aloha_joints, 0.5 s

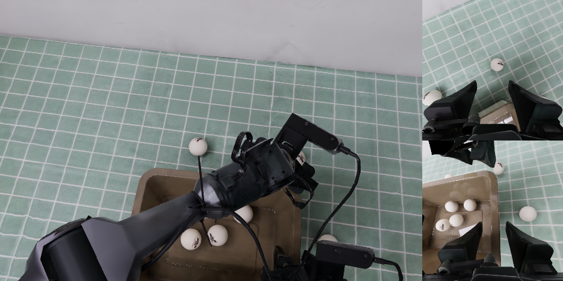R joints 60 72 -21 -59 29 113, 203 -143 81, 57 17 -81, -1 -98 -21, 45. L joints -51 128 -110 9 51 -29, 368 -112 93, 36 -23 -90, -46 -89 4, 63. Camera 131 -9 753, 37 6 -93, 13 -99 -1
[-0.887, 2.238, -1.924, 0.152, 0.884, -0.502, 0.63, 1.040, 1.253, -0.372, -1.030, 0.505, 1.965, 0.45]

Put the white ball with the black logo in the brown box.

[-0.880, 2.373, -2.138, 0.119, 0.970, -0.433, 0.64, 1.040, 1.253, -0.372, -1.030, 0.505, 1.965, 0.46]
